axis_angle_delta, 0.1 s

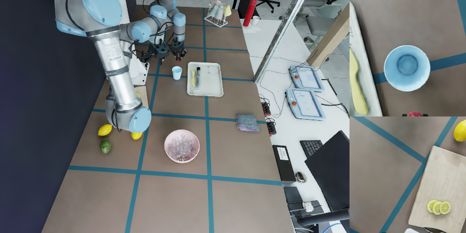R 236 -261 313, -17 1 -98, -85 -50 15, 87. L 374 49 132, 0 0 -100, -96 28 0, 23. Camera 412 -1101 1013, -3 57 -82, 100 7 1

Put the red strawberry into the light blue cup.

right position: 0.0 0.0 0.0; rotation: -0.21 -0.79 0.57 0.1; gripper: 8.8
left position: -0.1 -4.4 0.3; rotation: 0.01 0.00 1.00 4.7; gripper: 2.4
